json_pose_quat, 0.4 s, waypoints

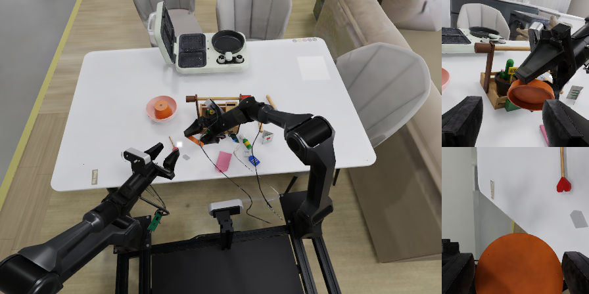R 283 65 141, -12 86 -50, 9 -49 -87, 70. L 212 152 184, 82 -56 -15, -54 -83 16, 49. Camera -188 3 885, 50 -3 -87, -7 -100 -1
{"right": {"position": [0.283, 0.065, 0.141], "rotation": [0.500, -0.863, -0.071, 0.029], "gripper": 0.070}, "left": {"position": [0.212, 0.152, 0.184], "rotation": [0.243, 0.740, -0.163, 0.606], "gripper": 0.049}}

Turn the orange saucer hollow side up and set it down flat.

{"right": {"position": [0.279, 0.059, 0.153], "rotation": [0.526, -0.846, 0.035, 0.086], "gripper": 0.064}, "left": {"position": [0.212, 0.097, 0.203], "rotation": [0.335, 0.711, -0.197, 0.587], "gripper": 0.028}}
